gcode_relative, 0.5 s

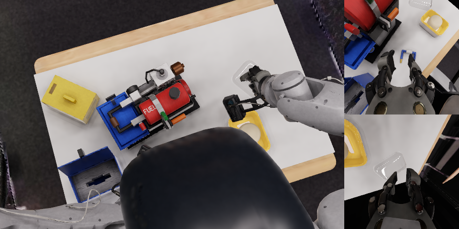R 394 -288 106, 45 11 -88, 86 21 47, 23. L 242 8 103, 52 -60 -61, -70 -71 9, 34. Camera 140 21 1270, 19 -6 -98, -29 -96 0

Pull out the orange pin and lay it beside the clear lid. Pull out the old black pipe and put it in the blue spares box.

T1 G91 G1 X0.0 Y0.0 Z0.0 A0.0 B0.0 C0.0 S22.0
T2 G91 G1 X39.2 Y28.2 Z35.6 A7.2 B13.3 C14.9 S29.9
